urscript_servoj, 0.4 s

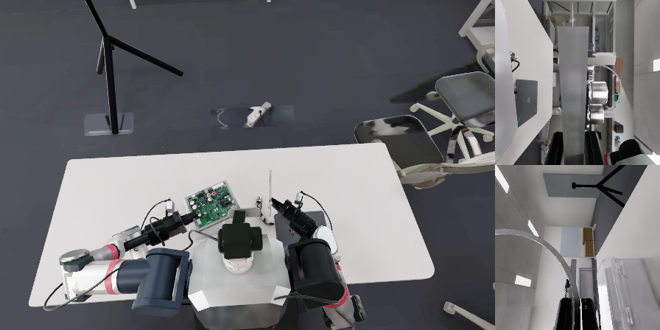R joints 10 -24 -3 -119 65 -41 84, 307 -141 236, 69 72 -1, 1 -2 -100, 6. L joints -13 80 -43 -106 19 -53 -24, 260 181 245, 38 -93 -1, 1 0 100, 15. Camera -134 -23 1327, 50 -2 -87, -6 -100 -1
servoj([0.1669, -0.4121, -0.0559, -2.0837, 1.1366, -0.7090, 1.4610]) # right
rq_move(238) # right
servoj([-0.2200, 1.3970, -0.7564, -1.8564, 0.3352, -0.9221, -0.4225]) # left
rq_move(210) # left

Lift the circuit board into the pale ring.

servoj([0.1984, -0.3861, -0.0443, -2.1164, 1.1342, -0.7025, 1.4563]) # right
rq_move(255) # right
servoj([-0.5454, 1.4242, -0.8237, -1.8955, 0.1575, -0.9067, -0.7411]) # left
rq_move(255) # left
